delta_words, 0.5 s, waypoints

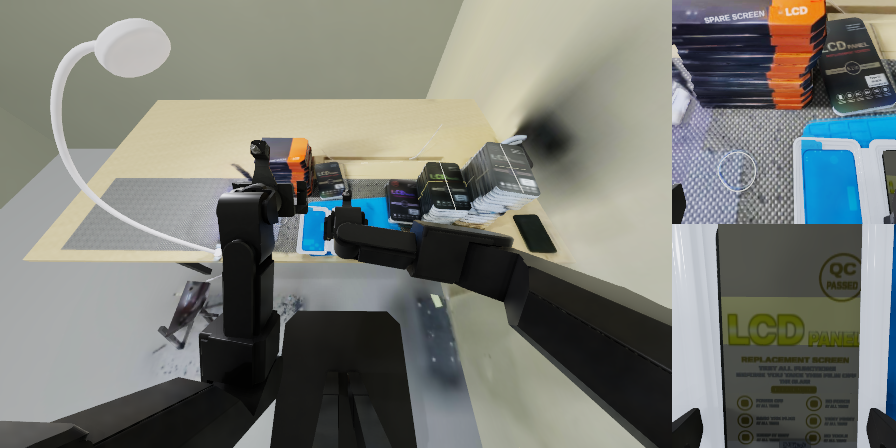R 25 533 262, 1 96 27, 100 0 -4, 78. L -134 353 281, 1 67 74, 100 -1 -1, 99. Base. Camera 561, -1 87 49, 100 1 0

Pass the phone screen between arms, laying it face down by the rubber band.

R right 2 down 8 near 1 tipaway 0 open 1 L right 0 tipaway 0 B500500500
